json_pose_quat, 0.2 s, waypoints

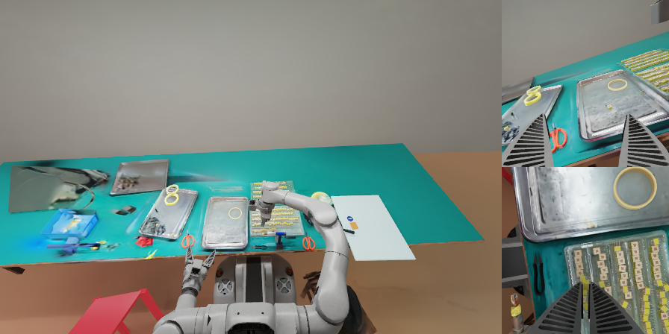R 542 -63 80, -3 9 -100, 99 -15 -4, 9. L 360 259 165, 93 0 -38, -12 -95 -29, 119. Camera -109 -16 1240, 70 1 -71, -1 -100 -3
{"right": {"position": [0.542, -0.063, 0.080], "rotation": [0.043, -0.757, -0.652, -0.019], "gripper": 0.009}, "left": {"position": [0.360, 0.259, 0.165], "rotation": [0.086, -0.820, 0.132, -0.551], "gripper": 0.119}}

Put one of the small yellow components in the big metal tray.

{"right": {"position": [0.540, -0.028, 0.078], "rotation": [0.055, -0.762, -0.645, -0.031], "gripper": 0.005}}
